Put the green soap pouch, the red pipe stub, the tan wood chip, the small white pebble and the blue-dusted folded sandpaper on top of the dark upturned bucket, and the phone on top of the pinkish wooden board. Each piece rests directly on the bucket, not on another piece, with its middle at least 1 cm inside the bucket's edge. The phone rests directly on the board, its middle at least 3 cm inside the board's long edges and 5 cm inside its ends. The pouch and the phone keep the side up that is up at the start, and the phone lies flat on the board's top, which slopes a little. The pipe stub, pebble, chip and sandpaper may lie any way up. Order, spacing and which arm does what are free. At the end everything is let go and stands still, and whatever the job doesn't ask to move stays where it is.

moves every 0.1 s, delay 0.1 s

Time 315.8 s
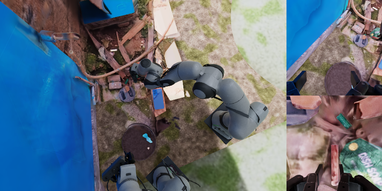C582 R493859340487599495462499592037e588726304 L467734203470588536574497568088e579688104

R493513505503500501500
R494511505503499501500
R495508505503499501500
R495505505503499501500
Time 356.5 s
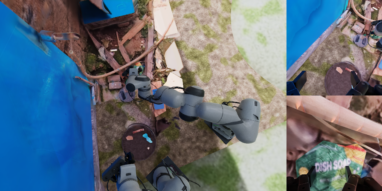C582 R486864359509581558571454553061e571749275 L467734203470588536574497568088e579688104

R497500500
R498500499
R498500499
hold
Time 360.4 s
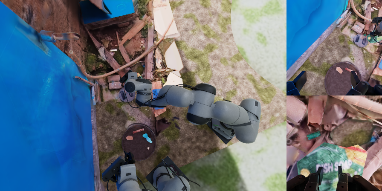C582 R484842326505595530571476566032e574715271 L467734203470588536574497568088e579688104

R510482458496502503490
R510481457496503503490
R510481451496503503490
R509483461497503503490
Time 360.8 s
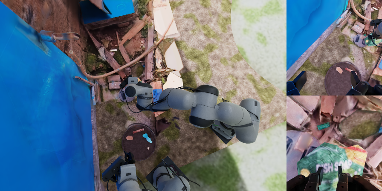C582 R484840315504597525570479568032e575710268 L467734203470588536574497568088e579688104

R509482459497503503490
R510482457496503503490
R510481453495503503490
R510483463497503503490
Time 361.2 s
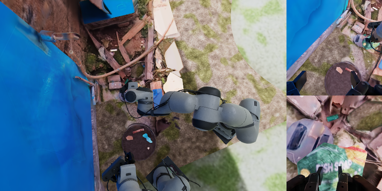C582 R484837303504598521570482569032e576705265 L467734203470588536574497568088e579688104

R510482461497503503490
R511482459497503502490
R510482452496503503490
R510484463497503502490
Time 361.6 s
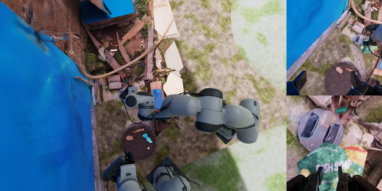C582 R484834290503599516569486571032e578701262 L467734203470588536574497568088e579688104

R511483461497504502490
R511483460496504502490
R512482454495504502490
R512484464497503502490
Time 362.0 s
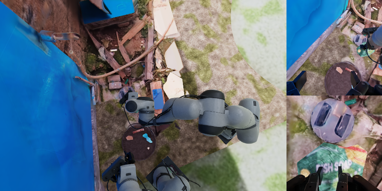C582 R484832280502599512569490572032e579698260 L467734203470588536574497568088e579688104

R512483463497503502490
R512483460497503502490
R512482454496504502490
R512485464497504502490
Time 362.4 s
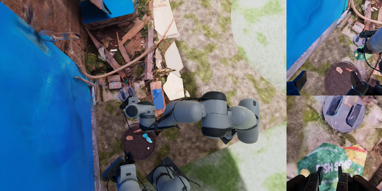C582 R484830269501600508568493573032e581695258 L467734203470588536574497568088e579688104

R512485463497504502490
R512486461497504502490
R512486456496504502490
R511487465497504501490
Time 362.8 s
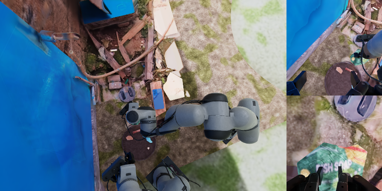C582 R485827257500600504568497573032e582693255 L467734203470588536574497568088e579688104

R511488464498504501490
R511489462499504501490
R512489456499504501490
R512490465500504501490
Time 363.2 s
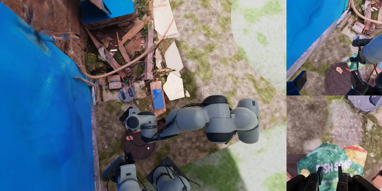C582 R485826244500600500567500574032e583692252 L467734203470588536574497568088e579688104

R512491464501504501490
R512492463501504501490
R511493458501505501490
R511493467501505501490
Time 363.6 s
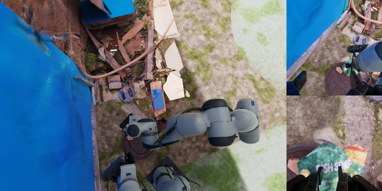C582 R486825232500600499567501574032e583692248 L467734203470588536574497568088e579688104

R510493466501504501490
R509494464501504501490
R508494459501504501490
R507494468502504501490
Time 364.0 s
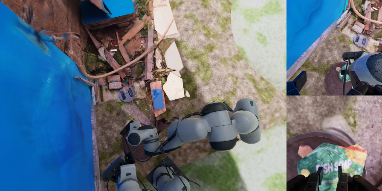C582 R487825223500600499567501574032e583692244 L467734203470588536574497568088e579688104

R505495466502504501490
R504496464502504501490
R503497461502505500490
R503499469502504500490
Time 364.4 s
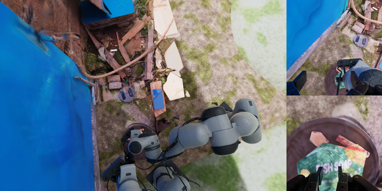C582 R488824209499600498567502574032e584692240 L467734203470588536574497568088e579688104

R502507473502504500490
R502514479502504500490
R501518482503504500490
R500518484503504500490
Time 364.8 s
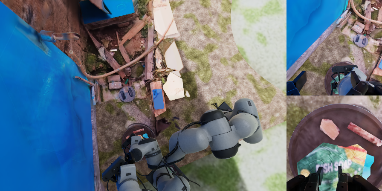C582 R489825202500600498568502574032e583694236 L467734203470588536574497568088e579688104

R499514487503504501490
R498513493503504501490
R497511498503503502490
R497511502503503502490
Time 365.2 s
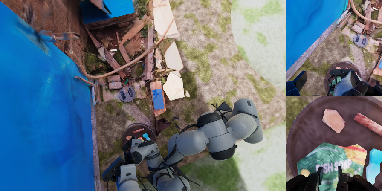C582 R490830197501600498568501573032e581697234 L467734203470588536574497568088e579688104

R497511503503503502490
R496511503503503502490
R496511503503503503490
R496509503503503503490
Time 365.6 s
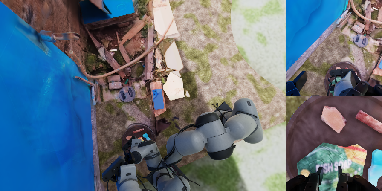C582 R490833197502600498568500573032e580699234 L467734203470588536574497568088e579688104

R496506503503503503490
R496503503503503503490
R496501503503503503490
R496501503503503503490
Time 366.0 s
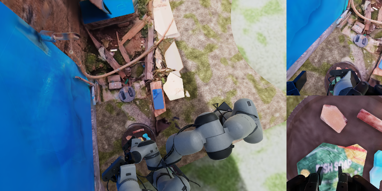C582 R490834197502600498568500573032e580700234 L467734203470588536574497568088e579688104

R496501503503503503490
R497502503503503503490
R497502503503503503490
R497502503503503503490
R497501503503503503490
R497501503503503503490
R498501503503502503490
R499501503502502502490
R499501503502502502490
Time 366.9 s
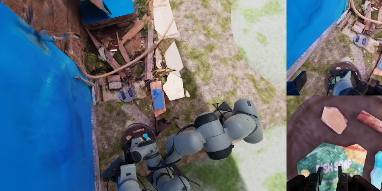C582 R489834197501600498569501573032e580700234 L467734203470588536574497568088e579688104

R499501503502502502490
R499501503502502502490
R500501503502502502490
R500501502502502502490
R500501502502502502490
R500501503502502502490
R500501503502502502490
R500501503502502502490
R500501503502502502490
R500501503502502501490
R501501502502502501490
R502501502
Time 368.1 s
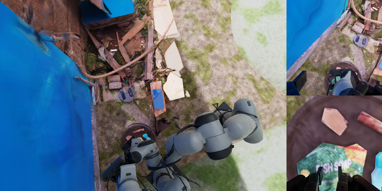C582 R489834198500600499569501572032e579700234 L467734203470588536574497568088e579688104

R502500502
R502500502
R502500502
R502500502502501501529
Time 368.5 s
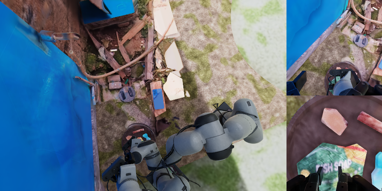C582 R489835198500600499570501572032e580700233 L467734203470588536574497568088e579688104

R502500502502501501529
R502500502501500501529
R502500502501500500520
R503500502500500500510
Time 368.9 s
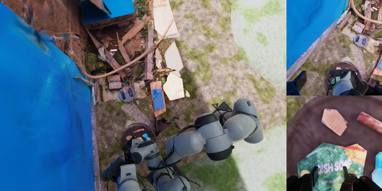C582 R488835198499600500570501572060e580700233 L467734203470588536574497568088e579688104

R502500502
R503500501
R502500501
R503500501
R502500501
R502500501
R502500501
R503485501
R504470502
R518460510
R535454519
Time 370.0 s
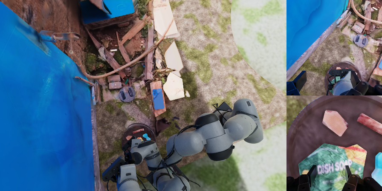C582 R488833198498600500570501572061e581698233 L467734203470588536574497568088e579688104

R550459526
R557466529
R558472528
R562469529
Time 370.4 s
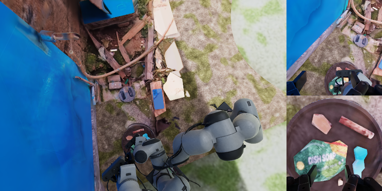C582 R498823205498600502571500571061e589687237 L467734203470588536574497568088e579688104

R566463530
R564450528
R560438526
R545449516
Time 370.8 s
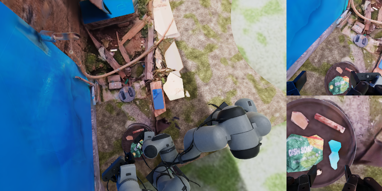C582 R511813214498600502571500570061e600676240 L467734203470588536574497568088e579688104

R534464509
R525482503498498498500
R519493499498498497500
R515497498498498497500
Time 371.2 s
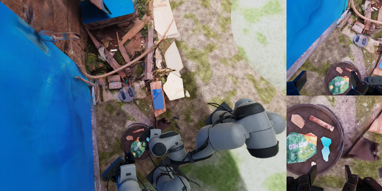C582 R516805216496600502571501570061e610669243 L467734203470588536574497568088e579688104

R512497498498498497500
R510496498498498497500
R509495498498498497500
R509495498498498497500
R509495498498498497500
R509495498498498497500
R509495498498498497500
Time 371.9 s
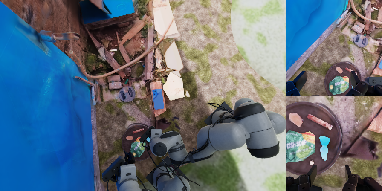C582 R517806216497600502571501571061e611669243 L467734203470588536574497568088e579688104

R507495499
R505495499
R503496500
R503498500
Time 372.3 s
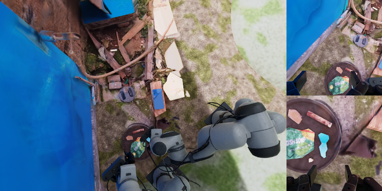C582 R519805216499600501570500572061e611669243 L467734203470588536574497568088e579688104

R503499500
R503499500
R503499500
R502499500
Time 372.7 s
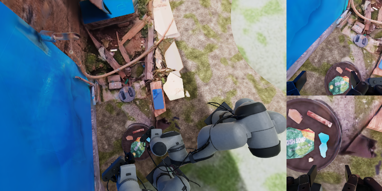C582 R519805216499600501570500572061e611669243 L467734203470588536574497568088e579688104

R502499500
hold
hold
hold
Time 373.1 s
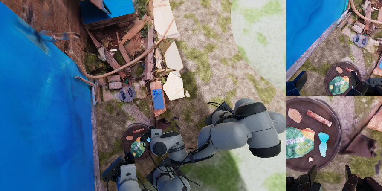C582 R519804216499600500570500572061e612668243 L467734203470588536574497568088e579688104

hold
hold
hold
hold
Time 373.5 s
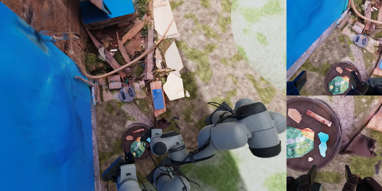C582 R519804216499600500570500572061e612668243 L467734203470588536574497568088e579688104

done
